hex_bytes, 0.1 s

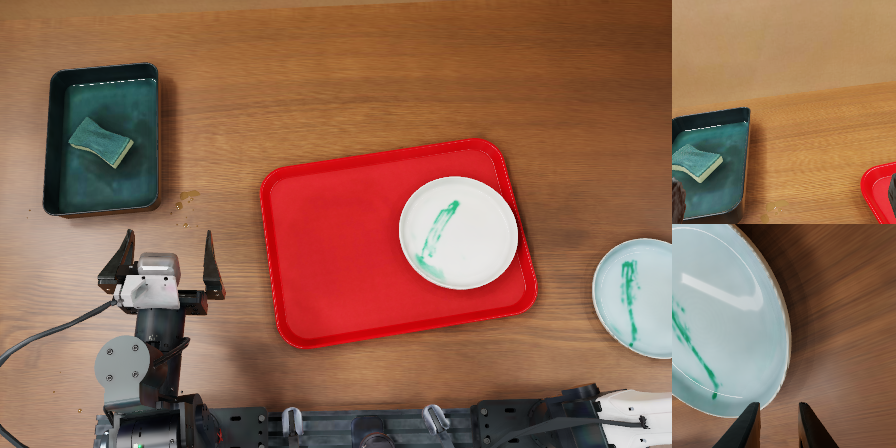R 567 807 84, -33 92 21, 79 39 -48, 20. L -221 703 195, -1 9 100, 100 9 0, 97. Camera 888, -1 95 30, 100 1 0

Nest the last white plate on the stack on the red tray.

80C806824800800800C76800800800800800800000
